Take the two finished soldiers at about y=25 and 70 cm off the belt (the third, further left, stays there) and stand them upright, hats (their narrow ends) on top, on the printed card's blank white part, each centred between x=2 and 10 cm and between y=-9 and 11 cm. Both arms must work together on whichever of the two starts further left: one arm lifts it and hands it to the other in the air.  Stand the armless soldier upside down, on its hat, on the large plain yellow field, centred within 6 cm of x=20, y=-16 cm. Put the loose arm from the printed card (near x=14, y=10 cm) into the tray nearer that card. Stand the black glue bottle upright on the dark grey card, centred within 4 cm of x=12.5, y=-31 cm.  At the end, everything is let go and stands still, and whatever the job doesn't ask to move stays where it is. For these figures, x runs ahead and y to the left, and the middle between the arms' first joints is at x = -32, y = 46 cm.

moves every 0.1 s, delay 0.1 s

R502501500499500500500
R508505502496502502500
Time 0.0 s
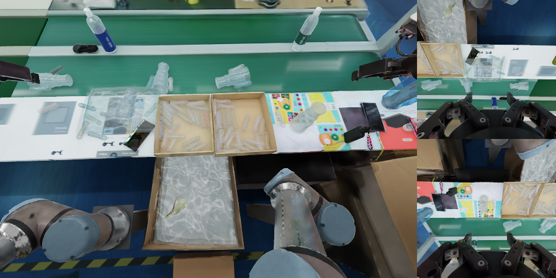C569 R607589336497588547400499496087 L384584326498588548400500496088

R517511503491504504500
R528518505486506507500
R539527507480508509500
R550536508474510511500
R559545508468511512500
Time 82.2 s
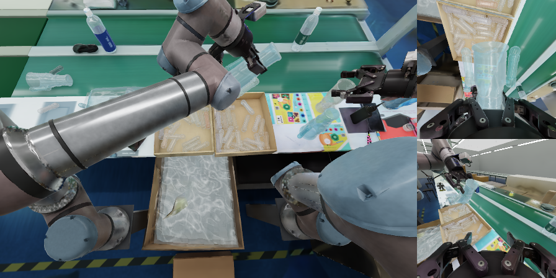C569 R603610351433560544554499584087 L544605363569571514480500598060

R395443543496448491500
R393450536497451491500
R397457528498455492500
R405465520499461493500
R420473513500468494500
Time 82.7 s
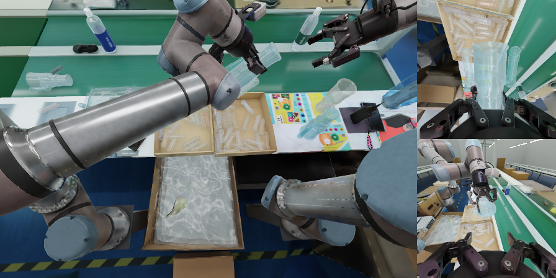C569 R572594363426568503504500600087 L544605363569571514480500598060

R440481507500477496500
R461489504500485497500
R477494501500492498500
R488497501500496499500
R494499500
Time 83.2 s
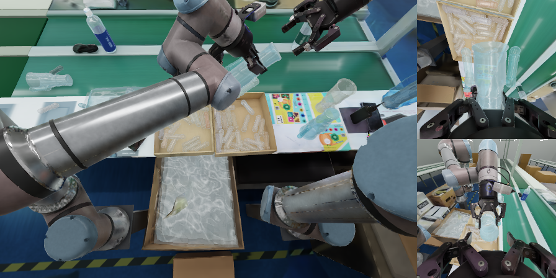C569 R555588365431571487481500598087 L544605363569571514480500598060

R498499500
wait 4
R497504499
R494509499
R491513499
R489515499
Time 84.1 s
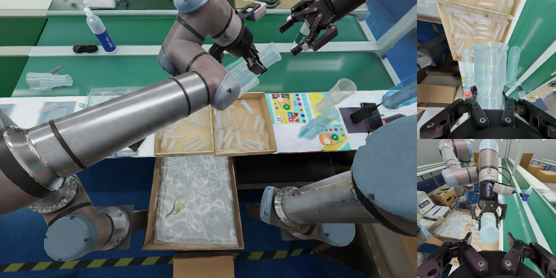C569 R553589365431571486480500598087 L544605363569571514480500598060

R488515498
R488516498
R487516498
R487516498
R487516498
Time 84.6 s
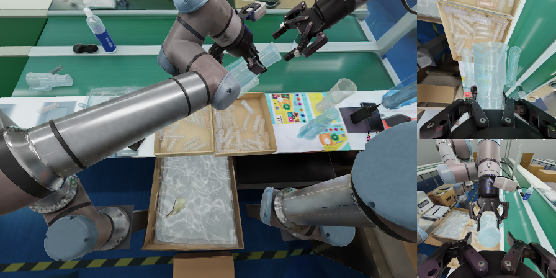C569 R550593364431571485480500598087 L544605363569571514480500598060

R487516498
R490512498500500500460
R493508499500500500460
R496504499500500500460
R498502499
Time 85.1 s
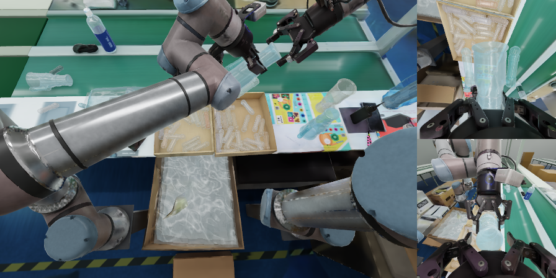C569 R547598363431571485480500598080 L544605363569571514480500598060

R499501499500500500460
R499500500500500500460
R499500500500500500460
R499500500500500500460
hold
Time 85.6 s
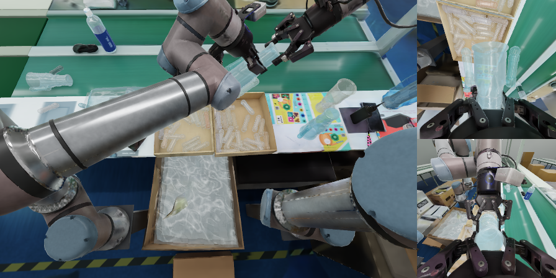C569 R547598363431571485480500598063 L544605363569571514480500598060

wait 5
L500499500500500500527
L500499500500500500527
L500499500500500500527
L500499500500500500527
L500500500500500500524
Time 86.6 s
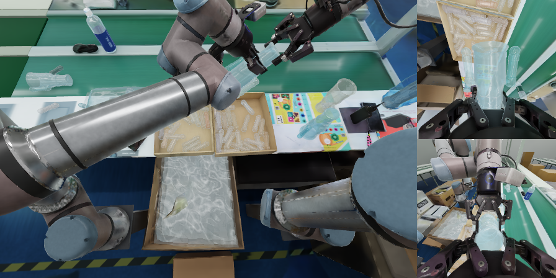C569 R547598363431571485480500598063 L544605363569571514480500598072

L500500500500500500506
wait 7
L497496499
L493492499
L490488498
L488485498
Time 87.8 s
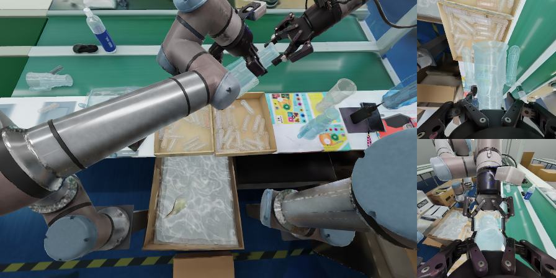C569 R546598363431571485480501598063 L543604362569571514480500598087

L489488498
L489488498
L489489498
L490490498
L490490499
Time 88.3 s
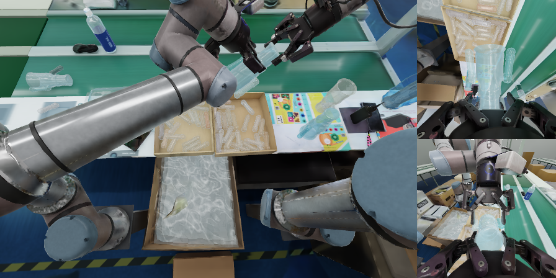C569 R547598363431571485480500598063 L540600362569571514480500598087

L491490499
L491491499
L492491499
L493492499
L493492499
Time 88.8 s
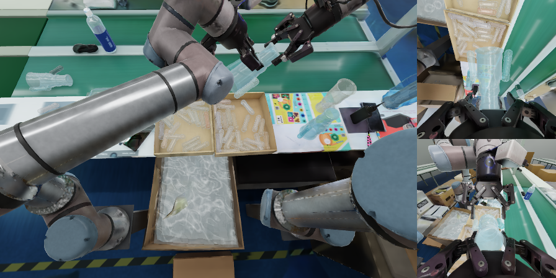C569 R547598363431571485480500598063 L538598361569571514480500598087

L494493499
L494493499
L495494499
L495494500
L496495500
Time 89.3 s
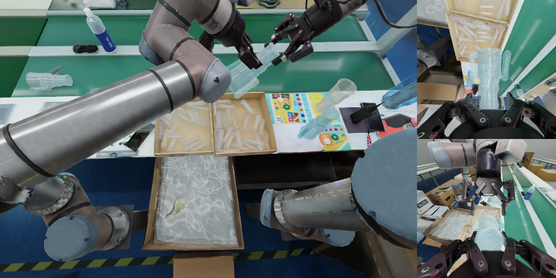C569 R547598363431571485480500598063 L536596361569571514480500598087

R500495500 L493492499
R500490500 L491488499
R500490500 L492489499
R500492500 L494492499
R500495500 L496495500
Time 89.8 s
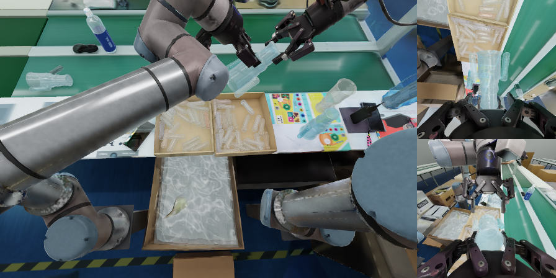C569 R547596363431571485480500598063 L534593360569571514480500598087

R500497500 L498497500
L499498500
L499498500
hold
hold
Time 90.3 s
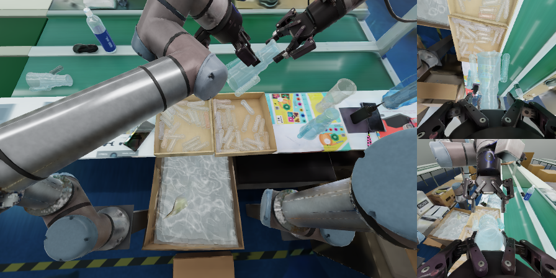C569 R546595363431571485480500598063 L534593360569571514480500598087

hold
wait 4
R505506496500500498490
R517520486501500492490
R536539472502501482490
R559558457503502471490
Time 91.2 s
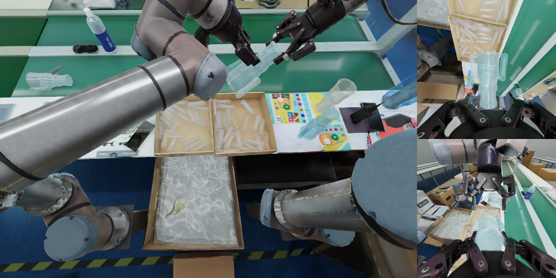C569 R548597362433573485479501598063 L534592360569571514480500598087

R580573444504504461490
R597582436505507453490
R579564449504507462490
R583561448504509461490
R581554449505511462490
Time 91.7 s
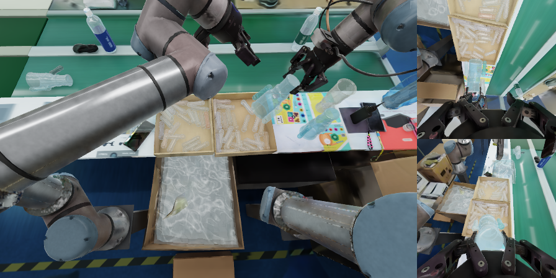C569 R571618348464593492484503599063 L534592360569571514480500598087

R578548451505512464490
R564537459504511470490
R544524471503508479490
R526513482502505487490
R514506491501503493490
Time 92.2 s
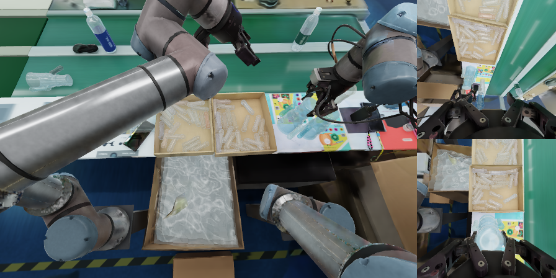C569 R592632336496600499495501600063 L534592360569571514480500598087

R507502496501501497490
R503500498
hold
hold
hold
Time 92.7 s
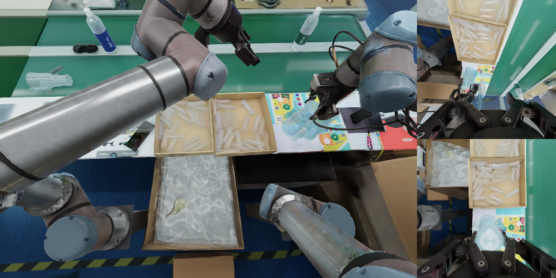C569 R594633334500600500497500600063 L534592360569571514480500598087

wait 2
R499506501
R499512500
R498517501
R497522500
R497524500
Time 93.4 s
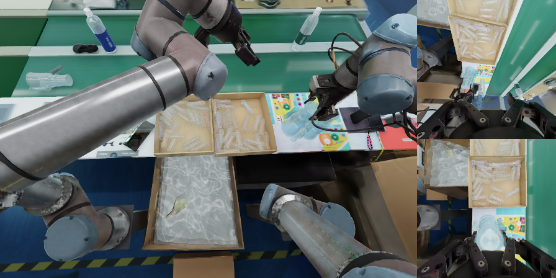C569 R594634334500600500497500600063 L534592360569571514480500598087

R497524500
R497525500
R497525500
R497525500
R497525500
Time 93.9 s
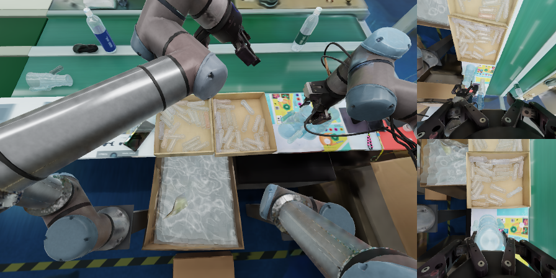C569 R594641334500600500497500600063 L534592360569571514480500598087

R497519500500500500525
R498514500500500500525
R498508500500500500525
R499505500499500500525
R499503500499500500522
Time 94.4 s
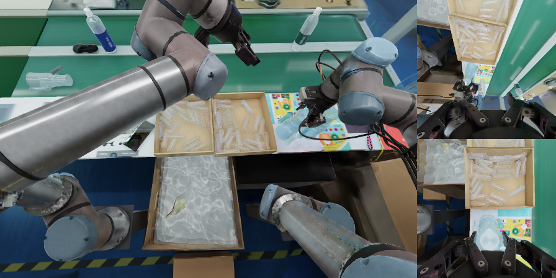C569 R593646334500600500497500600074 L534592360569571514480500598087

R499502500499500500505
hold
hold
hold
hold
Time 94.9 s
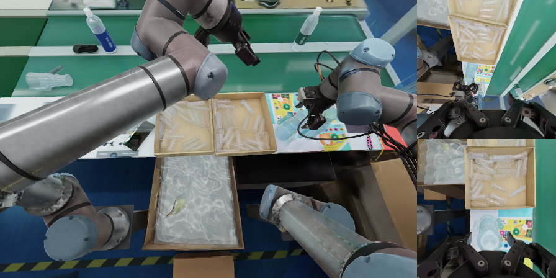C569 R593647334500600500497500600087 L534592360569571514480500598087

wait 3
R500494500
R500488500
R500483500
R500479500
R500477500
R500476500
R500475500
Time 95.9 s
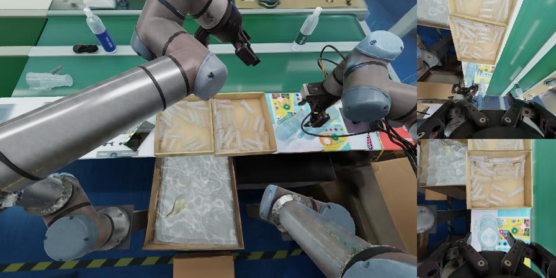C569 R593642334500600499497501600087 L534592360569571514480500598087

R500475500
R500475500
R500476500
R500476500
R500476500
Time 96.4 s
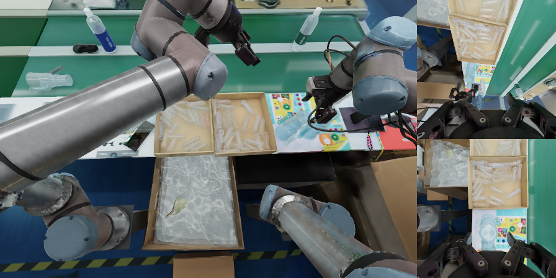C569 R593635334500600499497501600087 L534592360569571514480500598087

R500481500
R500487500
R500492500
R500496500
hold
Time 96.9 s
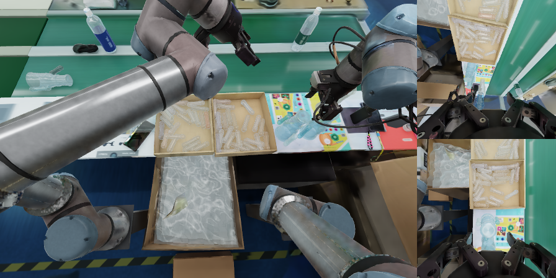C569 R593630334500600499497501600087 L534592360569571514480500598087

hold
hold
hold
hold
hold
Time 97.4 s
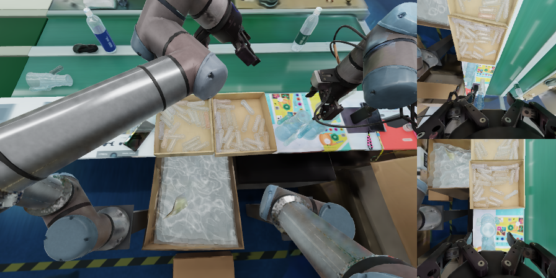C569 R593629334500600500497500600087 L534592360569571514480500598087

hold
hold
hold
hold
hold
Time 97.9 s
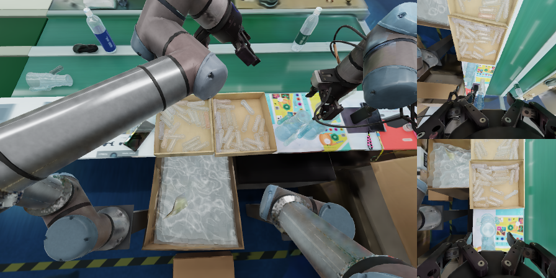C569 R593629334500600500497500600087 L534592360569571514480500598087

hold
hold
hold
hold
hold
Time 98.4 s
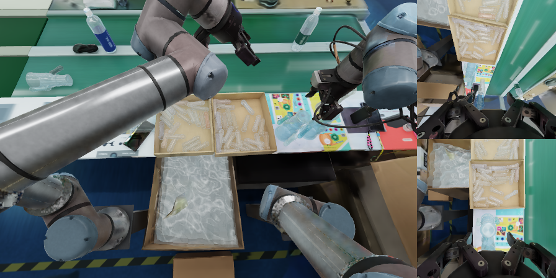C569 R593630334500600500497500600087 L534592360569571514480500598087

done
